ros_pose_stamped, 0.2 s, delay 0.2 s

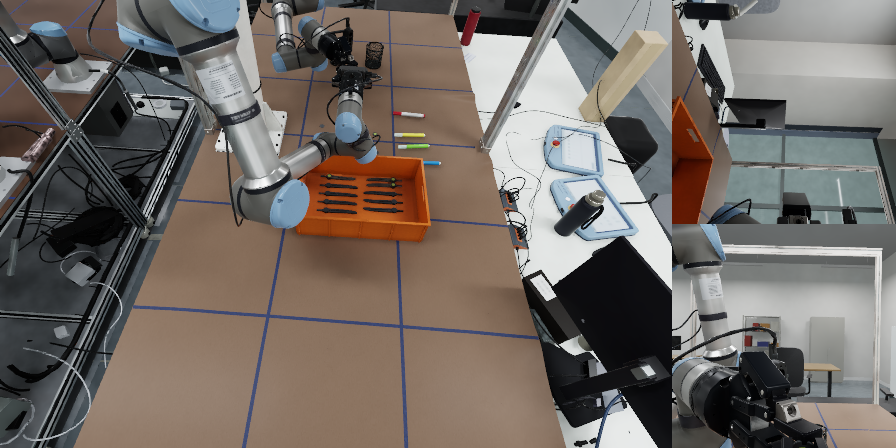R 405 -51 343, 1 100 0, 100 -1 0, 20. L 407 -25 340, 61 -79 0, 0 0 100, 20. Camera 394 -1140 1009, -1 56 -83, 100 6 3
right_pose: {position: {x: 0.4053, y: -0.0512, z: 0.3430}, orientation: {x: -0.504, y: -0.499, z: -0.502, w: 0.496}}
right_gripper: {position: 0.0197}
left_pose: {position: {x: 0.4073, y: -0.0255, z: 0.3402}, orientation: {x: 0.670, y: 0.228, z: 0.225, w: 0.670}}
left_gripper: {position: 0.0196}

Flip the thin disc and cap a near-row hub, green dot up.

right_pose: {position: {x: 0.4014, y: -0.1022, z: 0.3378}, orientation: {x: -0.536, y: -0.531, z: -0.467, w: 0.461}}
right_gripper: {position: 0.0001}
left_pose: {position: {x: 0.3926, y: 0.0042, z: 0.3288}, orientation: {x: 0.688, y: 0.214, z: 0.241, w: 0.650}}
left_gripper: {position: 0.0303}
